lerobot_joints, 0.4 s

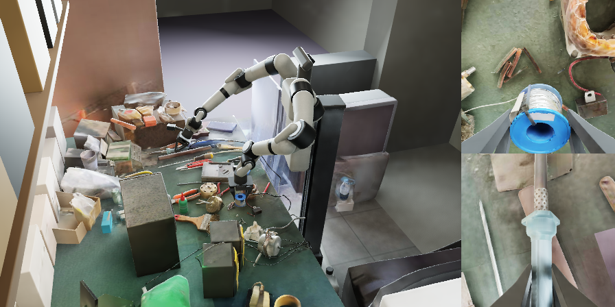R joints -50 37 -67 -66 100 18 17, 563 -219 50, 57 12 -82, -9 -97 -20, 16. L joints -60 70 -92 -126 3 46 -39, 282 220 73, 1 0 -100, -100 -2 -1, 48. Camera 461 1584 1244, -8 -82 -56, -99 10 0
{"right_j1.pos": -49.8, "right_j2.pos": 36.5, "right_j3.pos": -67.3, "right_j4.pos": -66.1, "right_j5.pos": 99.7, "right_j6.pos": 17.7, "right_j7.pos": 17.4, "right_grip.pos": 18, "left_j1.pos": -60.4, "left_j2.pos": 70.5, "left_j3.pos": -91.5, "left_j4.pos": -126.4, "left_j5.pos": 2.9, "left_j6.pos": 45.8, "left_j7.pos": -38.7, "left_grip.pos": 53}

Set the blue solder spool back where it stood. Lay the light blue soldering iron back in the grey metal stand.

{"right_j1.pos": -51.9, "right_j2.pos": 35.5, "right_j3.pos": -70.6, "right_j4.pos": -64.7, "right_j5.pos": 102.1, "right_j6.pos": 15.7, "right_j7.pos": 16.2, "right_grip.pos": 0, "left_j1.pos": -58.7, "left_j2.pos": 70.3, "left_j3.pos": -91.2, "left_j4.pos": -125.7, "left_j5.pos": 3.4, "left_j6.pos": 46.1, "left_j7.pos": -37.1, "left_grip.pos": 5}
